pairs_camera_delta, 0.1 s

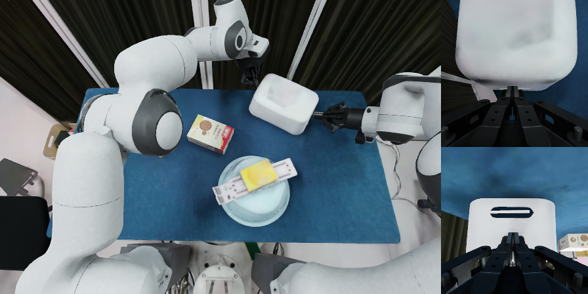R 362 -117 884, -70 -18 69, -51 81 -30, 1. L 134 -248 932, 36 52 77, -49 81 -31, 1. Camera 858, -1 -37 -93

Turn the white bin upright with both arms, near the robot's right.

R: position x=-23 y=-11 z=-40 rotation rx=-0.8 ry=-0.4 rz=-0.4 grip=-1 | L: position x=+23 y=+16 z=-53 rotation rx=-1.3 ry=+1.7 rz=-0.6 grip=-1
